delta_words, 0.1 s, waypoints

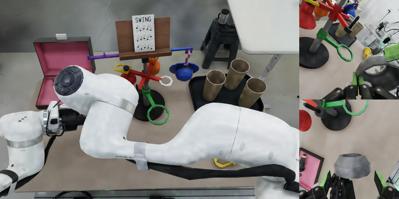R -147 692 370, 8 96 26, 39 21 -89, 87. L -165 750 401, 93 26 24, 36 -68 -64, 5. Camera 982, -1 84 54, 100 1 0

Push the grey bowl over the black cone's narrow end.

R left 1 down 19 away 6 tipaway 0 L left 1 tipaway 0 close 5
